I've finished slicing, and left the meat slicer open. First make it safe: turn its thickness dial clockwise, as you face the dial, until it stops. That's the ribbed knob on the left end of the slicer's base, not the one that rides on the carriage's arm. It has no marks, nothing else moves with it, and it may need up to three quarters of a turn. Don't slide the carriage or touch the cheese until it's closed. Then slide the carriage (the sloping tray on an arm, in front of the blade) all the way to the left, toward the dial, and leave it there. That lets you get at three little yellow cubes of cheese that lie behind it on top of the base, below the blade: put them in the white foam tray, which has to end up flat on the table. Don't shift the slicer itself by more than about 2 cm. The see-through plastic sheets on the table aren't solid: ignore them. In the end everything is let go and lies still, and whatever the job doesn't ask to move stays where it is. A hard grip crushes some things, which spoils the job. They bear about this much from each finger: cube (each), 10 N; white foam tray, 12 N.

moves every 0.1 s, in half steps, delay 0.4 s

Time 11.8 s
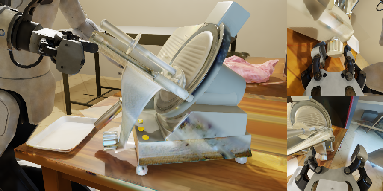C519 R475525382596529497496501400121e362549425 L491580497503518402418444488054e428534595

R456586568516484514460 L497500518e513478525
R455588569516484514462 L494502537
R455586570516484514473 L492500548
R458588572516484514487 L493500552
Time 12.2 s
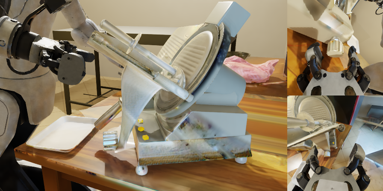C519 R471534390594534505503506400100e357549429 L491579497503517402418444488083e428534595

R459588571517482516500 L495486551e503464543
R460590573517482516500 L495476549e507454548
R472590572517482516500 L491474542
R485588575519480517500e484492488 L491474534
